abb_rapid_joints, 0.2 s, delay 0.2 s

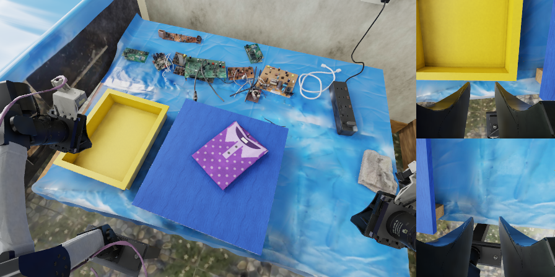R joints -33 77 88 -78 -25 -27, 244 -362 266, 53 15 -83, 4 -99 -15, 30. L joints 35 74 84 -72 20 32, 240 388 261, 56 -3 -83, -3 -100 1, 29. Camera 67 -34 814, 45 14 -88, 29 -96 0
T_ROB_R: MoveAbsJ [-33.4,77.2,88.3,-77.6,-24.6,-27.4], vmax, fine, tool0;
T_ROB_R: g_MoveTo 30.3;
T_ROB_L: MoveAbsJ [34.7,73.7,83.9,-71.8,20.0,31.5], vmax, fine, tool0;
T_ROB_L: g_MoveTo 29.4;

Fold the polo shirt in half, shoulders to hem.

T_ROB_R: MoveAbsJ [-37.0,71.7,83.2,-75.4,-21.1,-30.4], vmax, fine, tool0;
T_ROB_R: g_MoveTo 30.1;
T_ROB_L: g_MoveTo 29.8;
